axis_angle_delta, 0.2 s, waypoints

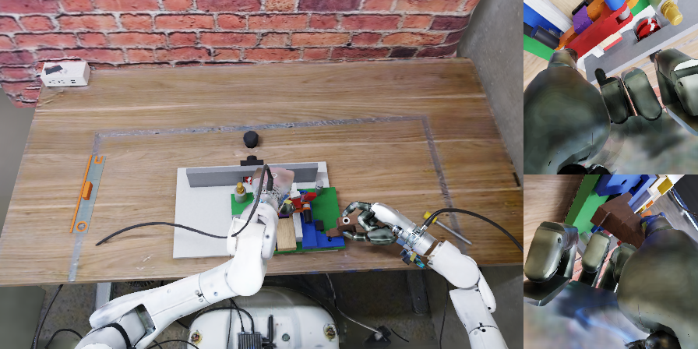R 401 -207 106, -5 99 -12, -100 -6 -4, 19, tips 42 -146 237, 43 -175 238, 32 -140 150, 53 -143 142, 67 -149 120. L 465 -69 157, 11 -30 -95, 99 9 9, 34, tips -8 144 239, -7 188 237, 4 149 142, 22 154 132, 41 162 118. Camera 0 22 1123, 48 -2 -88, -5 -100 0

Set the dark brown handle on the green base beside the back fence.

right position: -0.9 1.2 -1.0; rotation: 0.90 0.37 -0.22 5.5; gripper: 0.0; index: 0.0 0.0 0.0
left position: 0.0 0.0 -0.1; rotation: 0.32 -0.76 0.57 0.3; gripper: 3.7; thumb: 0.0 0.0 0.0; index: 0.0 -0.1 0.0; ring: 0.0 0.0 0.0; little: 0.0 0.0 0.0
